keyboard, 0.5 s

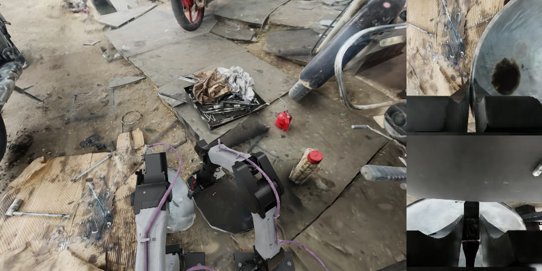R -40 763 317, -30 92 -24, 59 -2 -81, 24. L -214 603 240, -56 71 43, 83 51 24, 4. Camera 763, 0 77 64, 100 -1 0

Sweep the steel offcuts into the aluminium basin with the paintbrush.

R> d50 r23 w4 e9 l1 x24 L> x4
